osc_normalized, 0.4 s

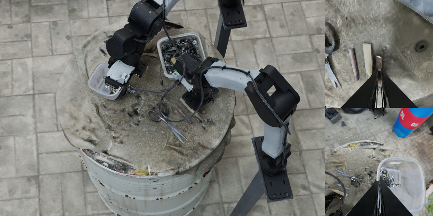R 426 47 196, 38 39 -84, 83 -55 12, 3. L 191 68 19, 5 -2 -100, -84 -54 -3, 9. Camera 409 686 1533, -6 -38 -92, -99 16 0

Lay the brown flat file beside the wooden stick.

[-0.007, 0.319, -0.254, -0.020, -0.008, 0.014, 1.00, -0.003, 0.002, -0.005, -0.006, -0.002, -0.002, 1.00]
